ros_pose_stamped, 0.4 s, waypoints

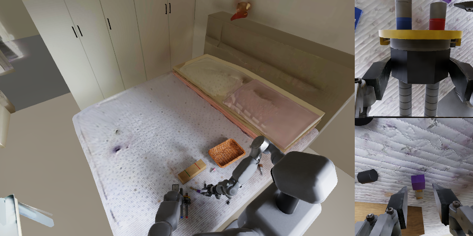R 404 20 36, 52 30 -80, -49 87 0, 35. L 386 217 168, 9 -35 -93, -61 -76 23, 64. Camera 41 520 1495, 56 -40 -73, -58 -81 0
right_pose: {position: {x: 0.4036, y: 0.0195, z: 0.0357}, orientation: {x: -0.242, y: 0.918, z: 0.081, w: 0.303}}
right_gripper: {position: 0.0348}
left_pose: {position: {x: 0.3858, y: 0.2166, z: 0.1677}, orientation: {x: 0.933, y: -0.308, z: 0.101, w: 0.156}}
left_gripper: {position: 0.0640}

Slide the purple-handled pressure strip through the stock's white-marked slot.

right_pose: {position: {x: 0.4162, y: 0.0249, z: 0.0130}, orientation: {x: -0.239, y: 0.919, z: 0.076, w: 0.303}}
right_gripper: {position: 0.0359}
left_pose: {position: {x: 0.3855, y: 0.2167, z: 0.1676}, orientation: {x: 0.933, y: -0.309, z: 0.101, w: 0.156}}
left_gripper: {position: 0.0445}
